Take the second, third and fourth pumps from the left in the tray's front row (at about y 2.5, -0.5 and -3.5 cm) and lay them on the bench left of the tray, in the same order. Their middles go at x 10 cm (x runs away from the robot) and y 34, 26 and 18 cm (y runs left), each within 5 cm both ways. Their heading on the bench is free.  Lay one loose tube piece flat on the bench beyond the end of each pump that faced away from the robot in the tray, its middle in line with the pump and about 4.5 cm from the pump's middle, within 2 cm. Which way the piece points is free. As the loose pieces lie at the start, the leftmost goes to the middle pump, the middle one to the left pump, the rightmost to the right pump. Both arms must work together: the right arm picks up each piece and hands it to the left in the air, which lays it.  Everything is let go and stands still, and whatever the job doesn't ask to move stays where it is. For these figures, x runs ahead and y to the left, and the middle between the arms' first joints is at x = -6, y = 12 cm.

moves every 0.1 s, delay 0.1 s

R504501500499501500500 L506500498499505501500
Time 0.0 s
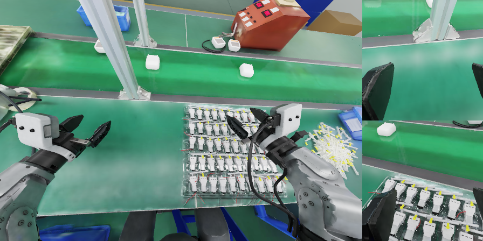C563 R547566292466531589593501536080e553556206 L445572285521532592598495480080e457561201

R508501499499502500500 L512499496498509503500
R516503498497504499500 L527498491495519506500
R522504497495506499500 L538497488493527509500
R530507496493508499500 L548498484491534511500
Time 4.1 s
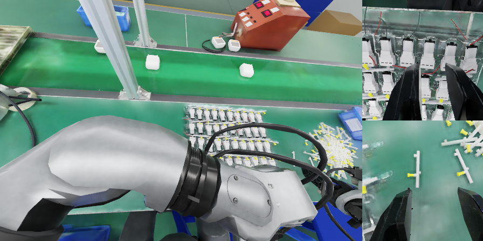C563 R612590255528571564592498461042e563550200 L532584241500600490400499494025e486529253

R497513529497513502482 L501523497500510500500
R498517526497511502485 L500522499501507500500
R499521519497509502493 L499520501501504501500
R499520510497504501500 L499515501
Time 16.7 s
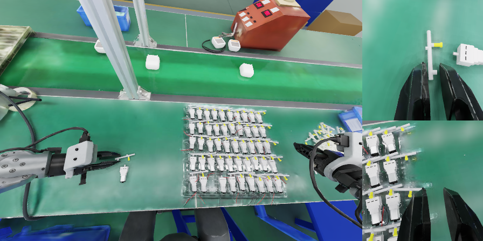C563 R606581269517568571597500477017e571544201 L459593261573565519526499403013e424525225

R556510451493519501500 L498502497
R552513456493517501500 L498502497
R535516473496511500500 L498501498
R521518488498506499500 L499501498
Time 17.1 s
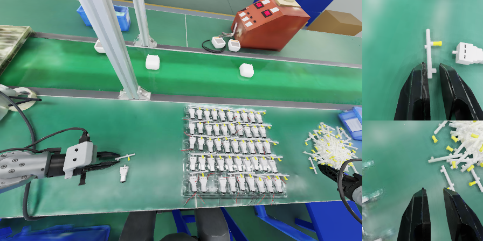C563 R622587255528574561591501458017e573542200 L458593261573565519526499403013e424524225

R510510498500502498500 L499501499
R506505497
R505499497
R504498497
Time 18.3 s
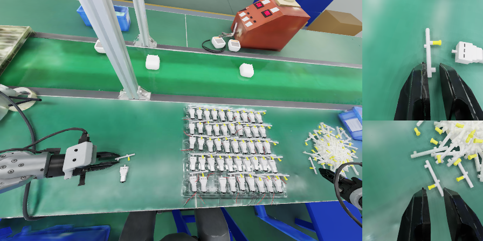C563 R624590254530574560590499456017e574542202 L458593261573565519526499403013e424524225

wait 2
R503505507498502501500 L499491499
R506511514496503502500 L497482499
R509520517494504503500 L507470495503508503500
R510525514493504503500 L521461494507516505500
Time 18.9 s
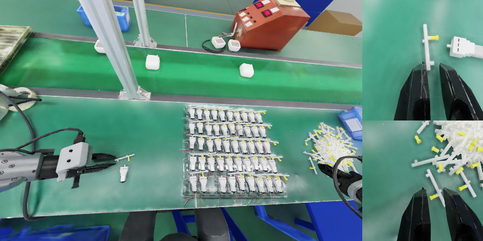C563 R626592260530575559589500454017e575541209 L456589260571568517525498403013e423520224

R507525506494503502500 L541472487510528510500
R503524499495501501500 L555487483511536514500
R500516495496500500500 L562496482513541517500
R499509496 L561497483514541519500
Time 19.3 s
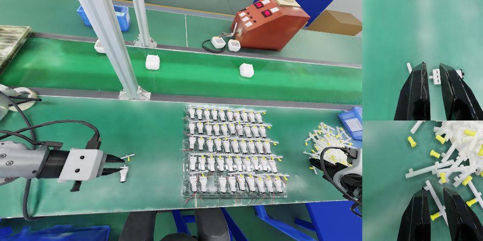C563 R629598262531578554587499451017e577539220 L473582254562578498485508401013e425515227

R498504498499499500483 L559496483514540519500
R497503501499499500483 L556496484514540519500
R497503501499499500495 L555496485514539519500e556521560
R497504501 L554497486514538519500e575517557
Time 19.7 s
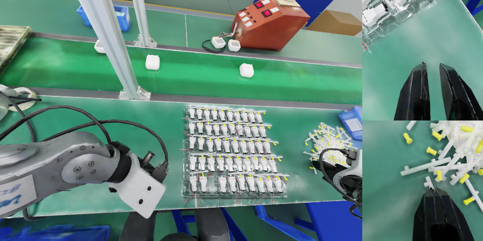C563 R629598262532578554587498451000e577539221 L492582248539590483441511420013e435518242

R496504500 L554495490515537517500
R496504500 L554495493516537517500
R496493499 L551501493512535514506
R495482498 L549504494509534510506
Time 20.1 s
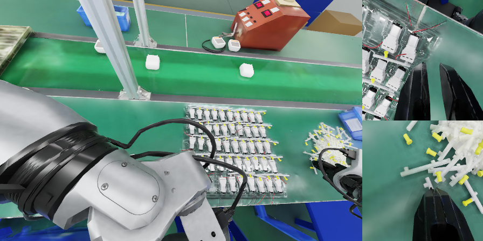C563 R629598261532578554588497452000e577539218 L515582241506599487406501465015e467521258

R495471500 L538506498505527504509
R497463506 L530505499502521499506
R499473507503500500500 L517502501501512498500
R501484505 L511498499501507497500
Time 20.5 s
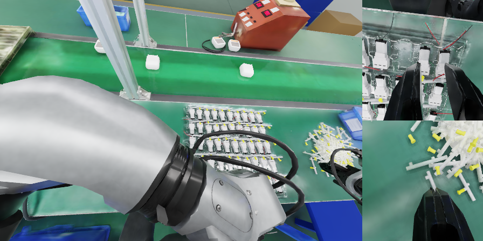C563 R627591259530580552588498452000e577539212 L524584240498599490401497487024e482520256

R503492505 L507496498500504497500
R503493504 L507496498500504497500
R503494503 L507496498500503497500
R503494502 L506496499500503497500
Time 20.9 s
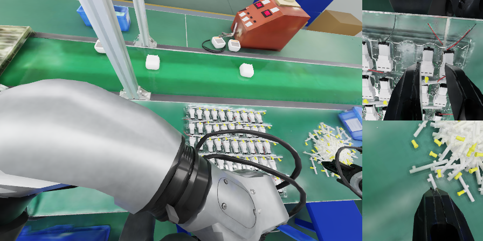C563 R627589260530580552588498452000e577539212 L525585240498599490401497490024e483521256

R503495502 L506496498500502497500
R502497501 L504497498
L502498499
hold
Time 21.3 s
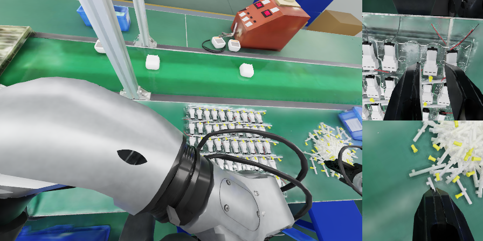C563 R628588261531579553588498452000e578539211 L526584240500600490400499492024e483520256

hold
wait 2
R497500493500500500514 L499508502500503500500
R493501487500500500512 L498515504500506500500
R490500485501500500520 L497523505500507501500
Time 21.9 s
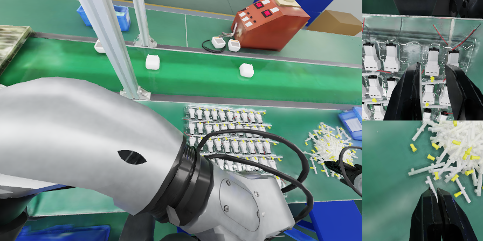C563 R627588258532579553588497452012e577539209 L526586240500600490400500495024e483521256

R488500487501499501513 L497526504500506501500
R493498493501499500507 L497521502500503501500
R496498498 L497516501
R498500500 L498509501
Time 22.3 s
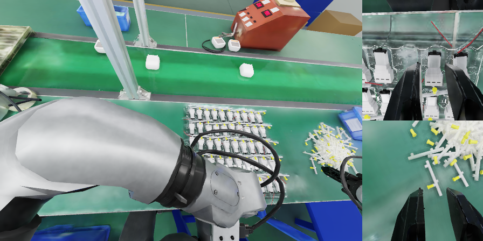C563 R625588255531579554588497453024e576540204 L526592241500600490400500499024e483524255

R498502499 L498505500
R499502498 L498503499500501501485
R499502498 L498502499500501501485
L498502499500501501492
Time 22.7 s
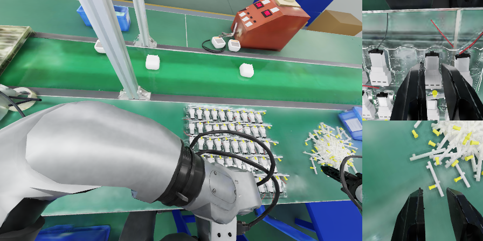C563 R624588255531578554588498453024e575540204 L526593242499600491400499499017e484525255

L498502498500500501492
L498502499500500501492
L498502499
L498502499
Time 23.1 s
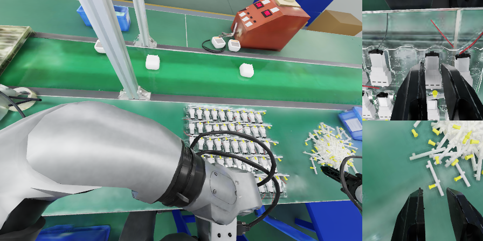C563 R624588255531578554588498452024e575540204 L526593242499600491400499499017e484525255

L499502499
L499502499
L499497495
L499493492
L499483491
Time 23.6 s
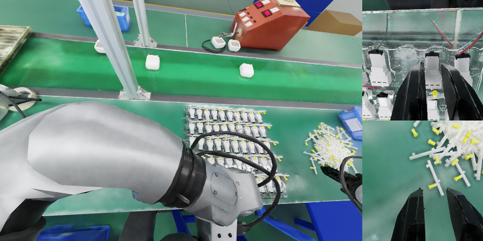C563 R624588255531578554588498452024e575540204 L525593241499600492400499500017e484524255

L501475493
L501474494
L500477497
L500486498
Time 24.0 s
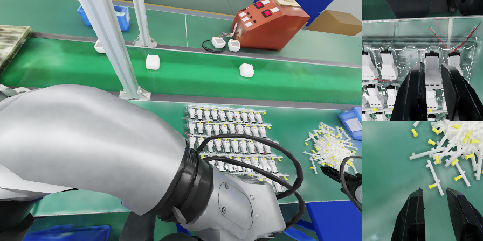C563 R624588255531578554588498452024e575540204 L525585239499600492400499501017e484521256

L501492498
L501497499
L500498500
L500498500
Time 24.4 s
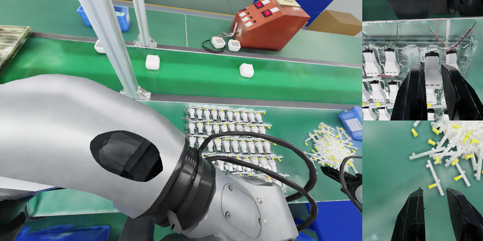C563 R624588255531578554588498452024e575540204 L525584238499600491400499500017e484520256

L500498500
hold
hold
hold
hold
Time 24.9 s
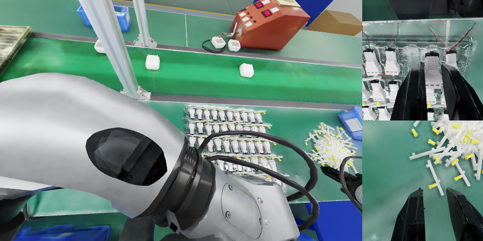C563 R624588255531578554588498452024e575541204 L526583239499600491400499500017e483519256

R504507506502501500500 L492500501
R508514512504502498500 L484500502
R512522516504502497494 L465500503
R514525516503501497494 L451500503500500500490
R510524509 L437500503
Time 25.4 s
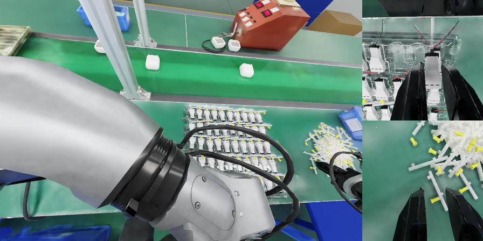C563 R627594261533574558586501450019e575542211 L514583241499600490400498496017e473517258

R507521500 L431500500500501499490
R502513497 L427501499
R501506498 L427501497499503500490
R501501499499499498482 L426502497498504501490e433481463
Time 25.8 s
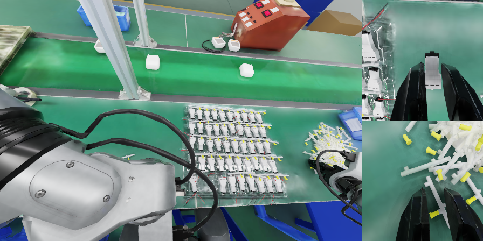C563 R629599261535574558586500449018e576541219 L489582244501600493400500492012e450510253

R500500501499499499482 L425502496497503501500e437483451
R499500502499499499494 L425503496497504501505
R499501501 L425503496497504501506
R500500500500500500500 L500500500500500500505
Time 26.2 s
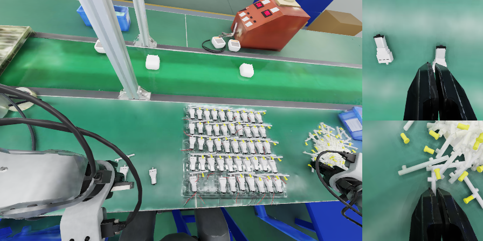C563 R629599261535574557586499449003e576541219 L467581247502600494401501490004e432504240

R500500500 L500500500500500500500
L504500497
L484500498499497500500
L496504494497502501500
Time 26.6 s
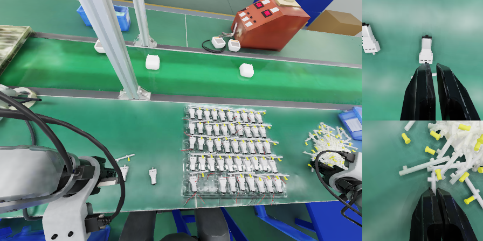C563 R629599261535574557586498449003e576541219 L464580248503600496401502489007e429502235

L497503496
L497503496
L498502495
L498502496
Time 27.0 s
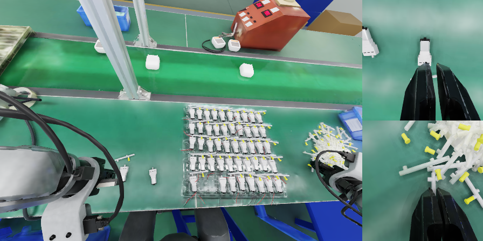C563 R629599261535574557586499449003e576541219 L464581248502600495401502489007e429502236

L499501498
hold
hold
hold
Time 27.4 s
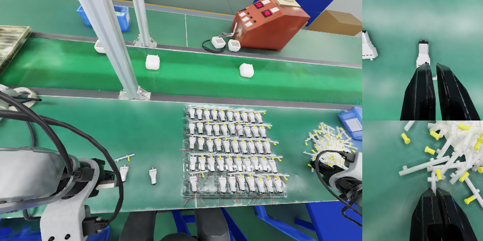C563 R629599261535574557586499449003e576541217 L463581247502600495401501490007e430503237

hold
R499489499 L507501499
R499478499 L514502499499498500500
R497469502 L530502499498496500512
R497465506 L542502499497494501512
R497477504 L549503499497493501514
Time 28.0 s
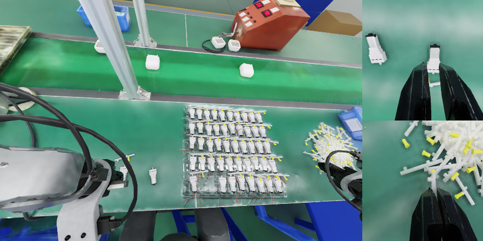C563 R629591260535575556586498449003e576541212 L472583246501600492401500489018e435506243

R499488503 L550502501497491501509e533524530
R502494503 L538501502498491501508e525520519
R503496500 L529499505500493500500
R503496500 L515497506501496500500
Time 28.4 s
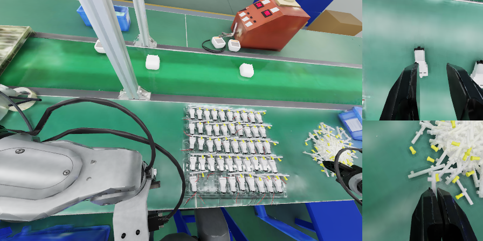C563 R628589260534575556586499450003e576541210 L485584245500599487401498484028e444512253

R503496501 L506498504
R502497501 L501498503
R501498500 L501498502
R501498500 L501498501
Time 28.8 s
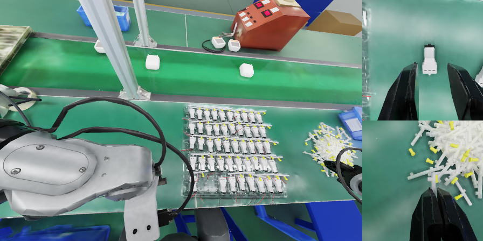C563 R628588261535575557586499449003e576541210 L488584246500599488402497481029e447513254

L502498501
L501498501
hold
hold
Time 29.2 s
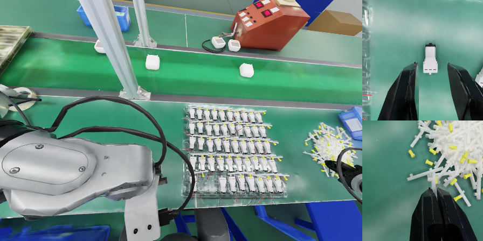C563 R628588261535574557586499449003e576541210 L488584246500599488402498481029e447513254

hold
L500507500501500499500
L500515500503500499500
L499522501503500499500
L500524502503500500500
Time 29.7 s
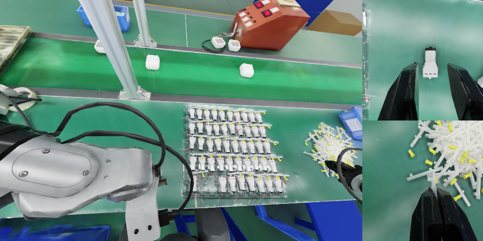C563 R629588261535574557586499449003e576541209 L488588246501599489402499480029e447515254

L499520503
L499515502
L499508502502500500494
L500505501501501500494
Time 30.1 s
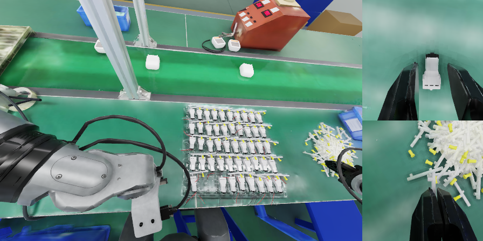C563 R629588261535574557586499449003e576541209 L488593246501599490402499480028e448519254

L500502501501501500481
L500502500500501500484
L500501499500501500492
L500501499500501500493
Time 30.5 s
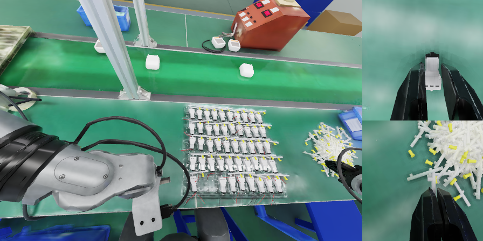C563 R629588261535574557586499449003e576541209 L488593246501600491402499479017e448519254

L500501499500501500493
L500491499
L500480499
L500471499
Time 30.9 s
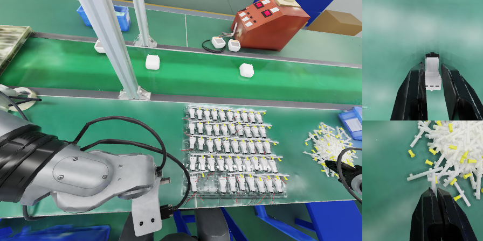C563 R629588261535574557586499449003e576541209 L488591247501600492402499481017e448517254

L501469498
L501480497
L501490497
L500497498
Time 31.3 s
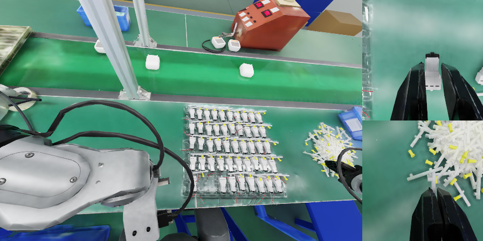C563 R628588261535574557586499449003e576541209 L488583246501600491402499481017e446512254

L500498500
hold
hold
hold
hold
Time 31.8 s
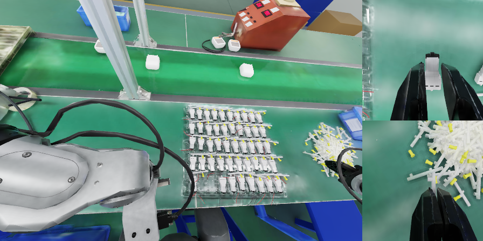C563 R628588261535574557586499449003e576541209 L488583246501600491402499481017e446512253

hold
hold
R496499502500498500498 L491500500
R493498505500496499498 L482500500500501500490
R485496510501493499498 L463500499500504500490
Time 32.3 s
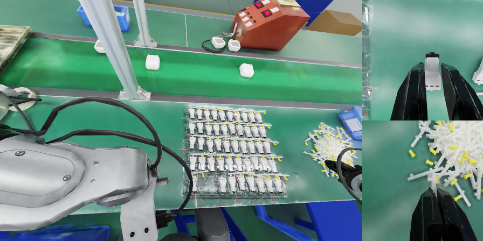C563 R628587261535574558587498450003e576541209 L486583247501600490402499479017e444511252

R478495513502491500498 L449500497500507500490
R469492518502487500498 L434501495499508500490
R464489522503485499498 L428503492498510500490
R458488526504482499498 L426506491497510501490
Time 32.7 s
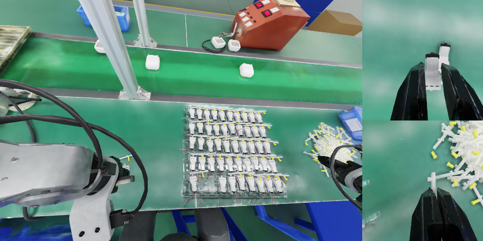C563 R620586265528573563592499460003e575542206 L468581248502600493402501482017e431506239

R455488527504481499498 L427508490496510502490e481501458
R453488525503480499498 L450519491496508502490e491509482
R451489523503480499498 L471527494498505502490
R449490519503480500498 L491524501500504501490
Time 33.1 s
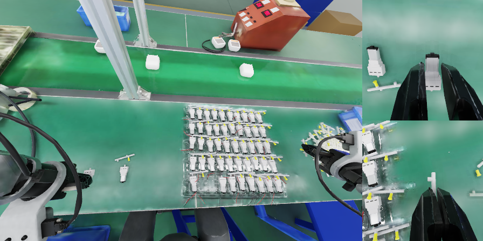C563 R603581275513569571599498485003e573543204 L446587244501599489400500491017e425505227

R448491516502480500498 L495517503
R447493511501479500498 L497510502
R446494508500479500498 L497506499
R446495504500479499498 L497503498500499501514
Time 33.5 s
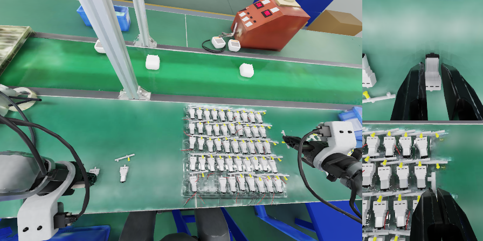C563 R585578279495568573600498509003e573543203 L446591246501600491400500492017e425508229

R445496502500479499498 L497502497499500501514
R445497498499479499498 L497502496499500501510
R446498496499479499498 L498502496
R446499492498480499498 L499493498
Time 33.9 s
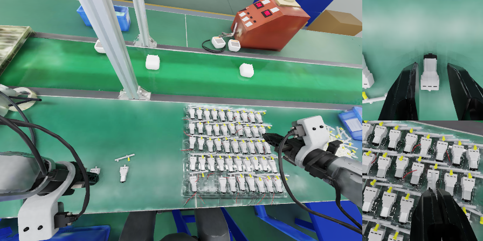C563 R566577279477568570594497534003e573543203 L445591245500600491400500492029e425507229

R447500490498480499498 L499483500
R447501489497480499498 L510471504495493496500
R448501489497480498498 L523465507489486491500
R448501488498481498498 L537470513482476485500
